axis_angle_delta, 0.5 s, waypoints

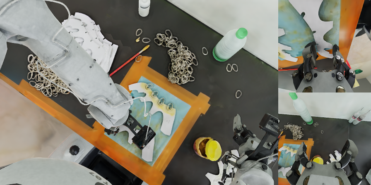R 455 -231 211, 80 15 -57, 18 -98 0, 120. L 215 80 29, -13 -14 -98, -99 7 12, 49. Camera 237 13 927, 12 10 -99, 62 -78 0

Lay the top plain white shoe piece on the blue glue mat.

left position: 0.0 0.0 -0.9; rotation: 0.73 0.39 0.56 0.1; gripper: 0.6
